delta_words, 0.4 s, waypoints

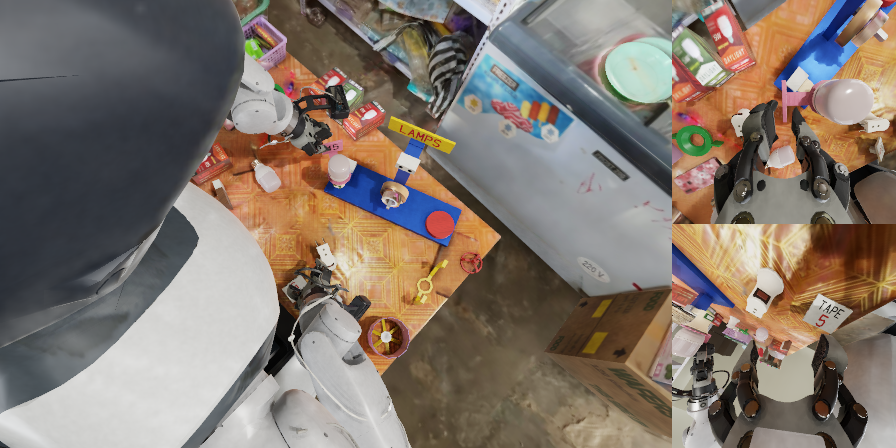R -57 837 118, -18 81 56, -57 37 -73, 79. L -25 771 419, 50 86 11, 25 -2 -97, 17. Camera 925, 1 96 28, 100 -1 0

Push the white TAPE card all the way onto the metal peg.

R left 21 down 23 near 40 tipnear 12 cw 12 tipleft 20 open 1 L left 26 up 43 near 5 tipaway 0 open 1
